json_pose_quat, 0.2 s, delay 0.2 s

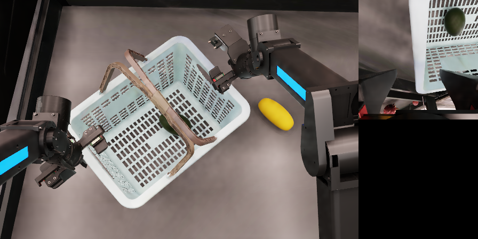R 537 -141 224, 31 37 -87, -57 81 14, 72. L 324 203 234, 5 -11 -99, -58 81 -12, 73. Camera 147 -4 1019, 32 -2 -95, -6 -100 0
{"right": {"position": [0.537, -0.141, 0.224], "rotation": [0.209, -0.276, 0.928, 0.137], "gripper": 0.072}, "left": {"position": [0.324, 0.203, 0.234], "rotation": [0.007, -0.303, 0.951, -0.063], "gripper": 0.073}}

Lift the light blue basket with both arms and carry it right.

{"right": {"position": [0.560, -0.122, 0.176], "rotation": [0.204, -0.281, 0.928, 0.136]}, "left": {"position": [0.335, 0.195, 0.182], "rotation": [0.010, -0.307, 0.949, -0.064], "gripper": 0.072}}
